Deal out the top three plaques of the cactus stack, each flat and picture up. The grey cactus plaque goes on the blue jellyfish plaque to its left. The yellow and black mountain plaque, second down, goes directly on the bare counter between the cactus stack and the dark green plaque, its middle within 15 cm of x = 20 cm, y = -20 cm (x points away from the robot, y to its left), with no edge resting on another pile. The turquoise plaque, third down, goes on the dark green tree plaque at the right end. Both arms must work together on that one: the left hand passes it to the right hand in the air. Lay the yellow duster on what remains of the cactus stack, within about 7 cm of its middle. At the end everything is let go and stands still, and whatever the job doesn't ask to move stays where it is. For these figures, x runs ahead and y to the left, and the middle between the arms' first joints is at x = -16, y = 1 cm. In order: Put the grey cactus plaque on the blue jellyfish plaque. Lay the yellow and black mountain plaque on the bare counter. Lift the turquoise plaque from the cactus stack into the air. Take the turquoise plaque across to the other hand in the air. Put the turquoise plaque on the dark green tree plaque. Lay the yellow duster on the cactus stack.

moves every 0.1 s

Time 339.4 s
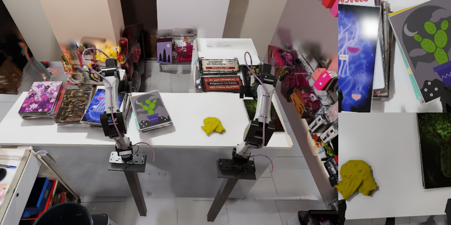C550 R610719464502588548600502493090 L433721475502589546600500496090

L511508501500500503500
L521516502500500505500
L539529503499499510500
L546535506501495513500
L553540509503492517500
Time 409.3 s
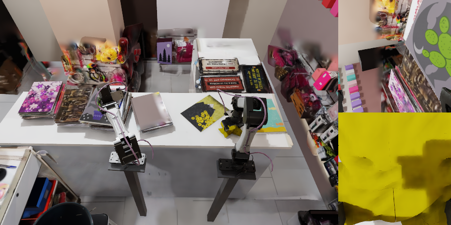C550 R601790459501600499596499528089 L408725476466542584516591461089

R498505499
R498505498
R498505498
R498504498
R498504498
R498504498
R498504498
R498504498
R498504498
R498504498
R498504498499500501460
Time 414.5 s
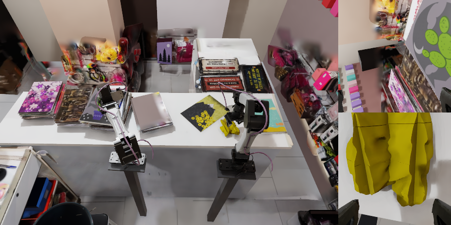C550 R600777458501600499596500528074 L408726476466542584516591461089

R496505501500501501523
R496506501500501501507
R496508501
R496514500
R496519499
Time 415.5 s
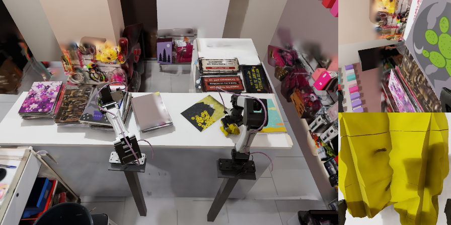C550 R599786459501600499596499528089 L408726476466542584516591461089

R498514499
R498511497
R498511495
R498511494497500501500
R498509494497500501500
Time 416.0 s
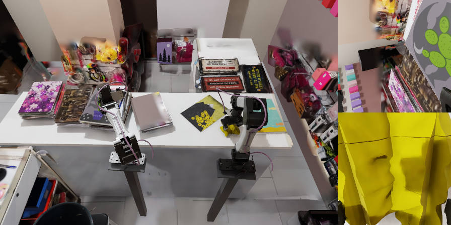C550 R599788460501600500596499527089 L408726476466542584516591461089

R498505496
R499503498
R499502498
hold
hold
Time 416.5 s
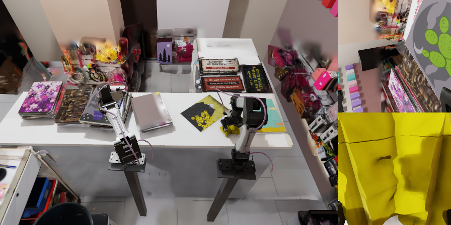C550 R599789459500600499596500527089 L408726476466542584516591461089

hold
hold
hold
R500501500500500500460
R500502500500500500460
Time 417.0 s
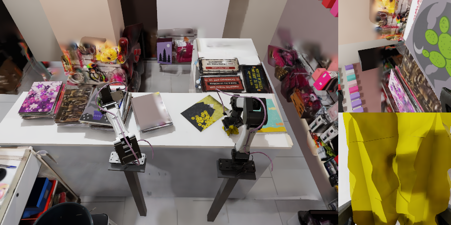C550 R599789459500600499596500527070 L408726476466542584516591461089

R500504500500500500460
R500505500500500499460
R500506500500500499460
R501507500500500500460
R500506500
R500506499
R496497499
R491488501
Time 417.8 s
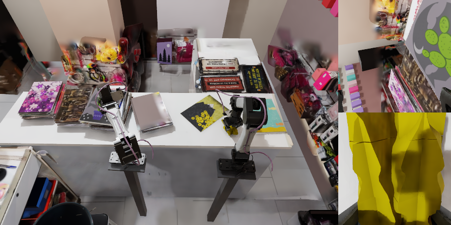C550 R599790459500600499596500527054 L408726476466542584516591461089

R482468505
R475449508
R467433513502500500490
R461426511503499500490
R451436508503496501490
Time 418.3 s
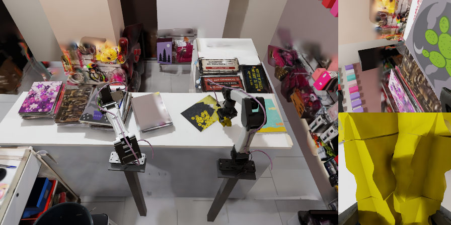C550 R585772465500600501595500533054 L408726476466542584516591461089

R445449506503493501490
R437467507504489502490
R430481513506485503490
R425492518508482504490
R422494523510481505490
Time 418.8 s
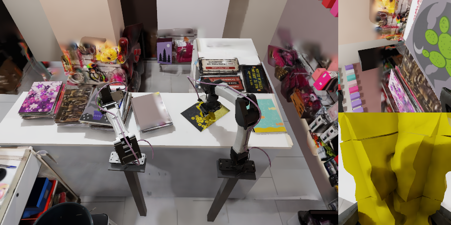C550 R560763467498600505586499551054 L408726476466542584516591461089

R419492529513480506490
R416489534515479507490
R415489534515478508490
R415490534515477507490
R416490533515476507490
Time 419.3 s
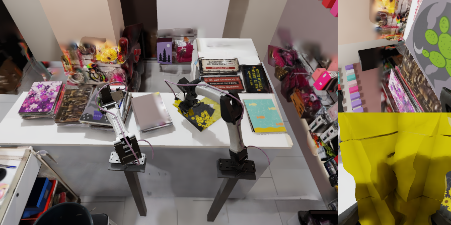C550 R526764475489598514568498573054 L408726476466542584516591461089

R416489532515475507490
R421489530515476506490
R426489528514477506490
R437493523512481505490
R445498519511484505490
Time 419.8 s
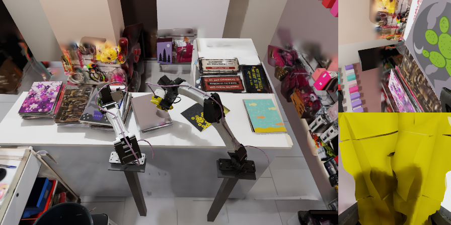C550 R491764486474594524544490589053 L408726476466542584516591461089

R454506515510488505490
R458511514509492507490
R460513514509495508490
R459511517510497511490
R463505517510498511490
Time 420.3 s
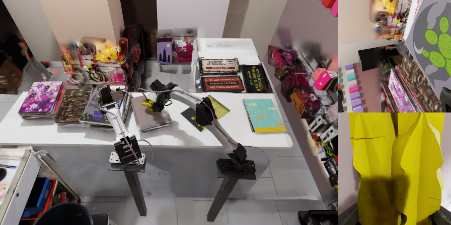C550 R479772489468591527537486592053 L408726476466542584516591461089

R469506515509499510490
R478504513507499508490
R485504510505499505490
R491506507503500503490
R493506506
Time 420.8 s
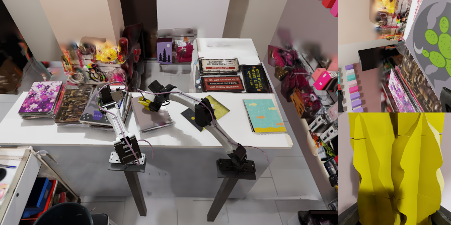C550 R473772491461586532537483591053 L408726476466542584516591461089

R494506505
R494507504
R496506503
R497506502
R499506501
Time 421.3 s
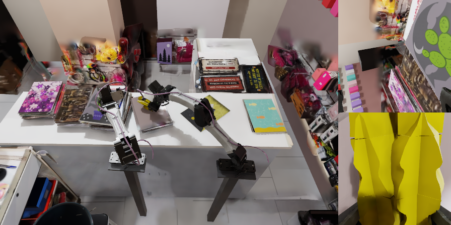C550 R471772493459585533538482591053 L408726476466542584516591461089

R501505500
R502505499
R502504498
R502504498
R503504497
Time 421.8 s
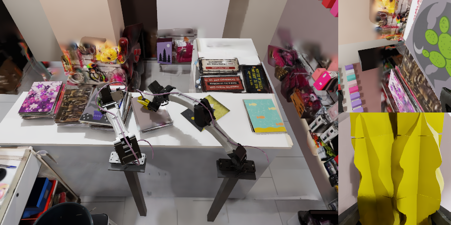C550 R470772493458584535538482591053 L408726476466542584516591461089

R503504497
R503504497
R503504497
R503504497
R503503497
R503503497
R502503497
R502502498499499499537
R502502498499499499537
R501502498499499499530
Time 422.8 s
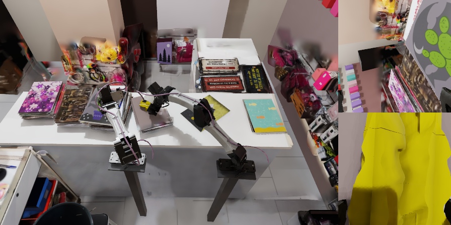C550 R472776492462587531537483591088 L408726476466542584516591461089

R495490504502500503500
R493484506504500504500
R493485506504500504500
R493485505504500504500
R494484505504500504500
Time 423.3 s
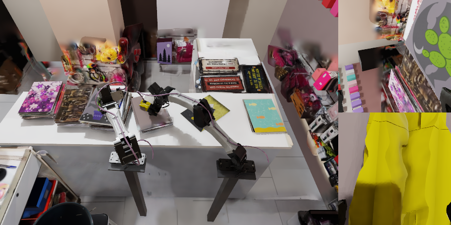C550 R473777491463588530537484592089 L408726476466542584516591461089

R494484505504500504500
R494475505505500505500
R495466505506500507500
R499447502506500507500
R504429498507500508500
R512414492506500507500
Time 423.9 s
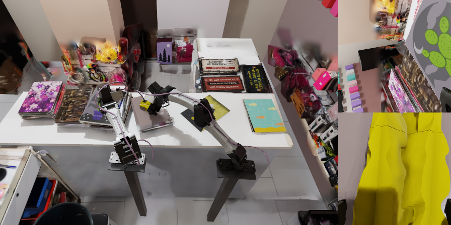C550 R473772491462587531537484592089 L408726476466542584516591461089

R517404488505500506500
R521418485503500503500
R523437484500500500500
R519462486
R514475490
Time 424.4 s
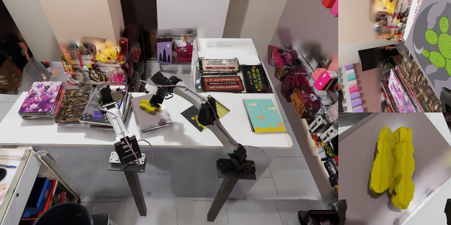C550 R478752487460586532537483591089 L408726476466542584516591461089

R509482494
R506483497
R504481498502500502500
R503480499503500503500
R502480500503500503500
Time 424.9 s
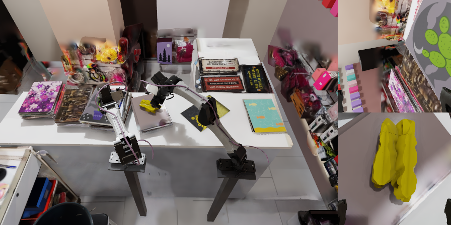C550 R479752486462587531537484592089 L408726476466542584516591461089

R501481500503500503500
R499486502503500503500
R499492502
R499496502
hold
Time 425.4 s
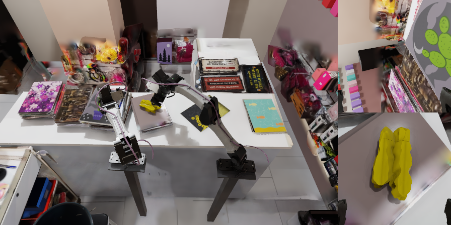C550 R479746485459585533537482591089 L408726476466542584516591461089

R500504501
R501505501
R501504501
hold
hold
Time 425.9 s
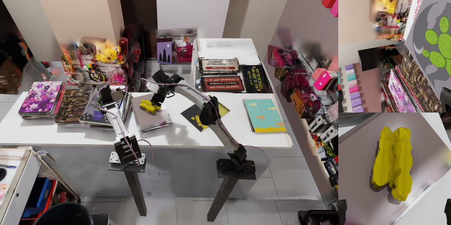C550 R479747486459585533537482591089 L408726476466542584516591461089

hold
hold
hold
hold
hold
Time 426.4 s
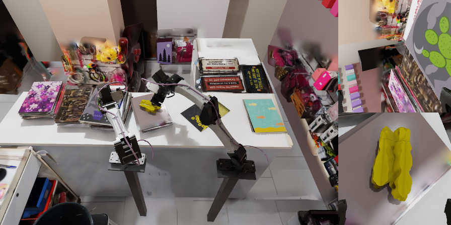C550 R479747486459585533537482591089 L408726476466542584516591461089

hold
hold
hold
hold
hold
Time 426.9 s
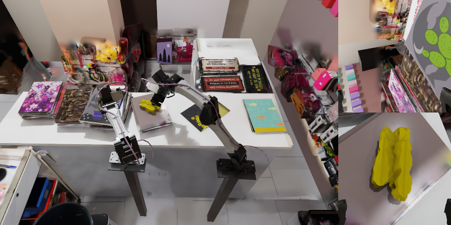C550 R479747486459585533537482591089 L408726476466542584516591461089

done
